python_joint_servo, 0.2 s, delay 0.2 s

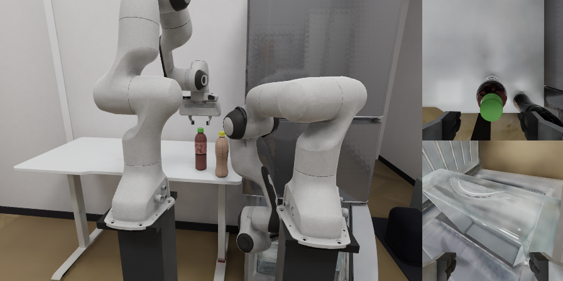R joints 36 98 -1 -99 -123 111 25, 343 -187 162, 78 -42 -47, 14 84 -52, 78. L joints -3 13 -6 -133 2 146 35, 515 168 660, 0 0 -100, -1 -100 0, 62. Camera -703 -60 937, 95 14 -28, 14 -99 0
right.servo_j([0.626, 1.705, -0.021, -1.720, -2.140, 1.943, 0.431])
right.gripper.move(0.078)
left.servo_j([-0.055, 0.221, -0.100, -2.327, 0.030, 2.547, 0.612])
left.gripper.move(0.062)

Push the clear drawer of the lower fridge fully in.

right.servo_j([0.615, 1.738, -0.073, -1.609, -2.164, 1.994, 0.347])
